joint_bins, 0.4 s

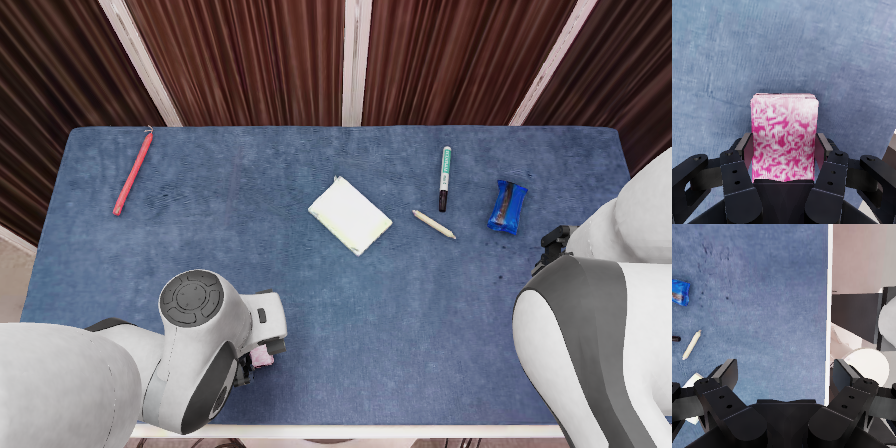R joints -1 -41 0 -153 0 112 45, 325 -256 311, -2 0 -100, -100 3 2, 85. L joints -4 3 -12 -167 0 170 13, 315 154 36, -1 -1 -100, -96 -27 2, 53. Camera 181 -1 884, 40 0 -91, 1 -100 1

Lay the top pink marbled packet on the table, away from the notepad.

128 128 128 128 128 128 128 255 137 111 148 122 127 118 158 41
